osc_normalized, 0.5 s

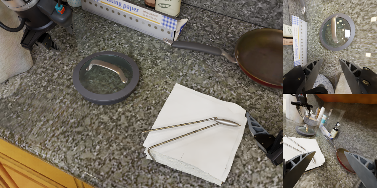R 599 -153 139, 66 70 -26, 73 -54 42, 78. L 624 297 115, 33 -10 -94, -94 8 -34, 46. Camera 184 -76 602, 58 24 -78, 38 -92 0

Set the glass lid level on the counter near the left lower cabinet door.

[0.000, 0.000, 0.000, 0.000, 0.000, 0.000, -1.00, -0.048, -0.296, 0.005, -0.110, 0.061, 0.021, -0.01]
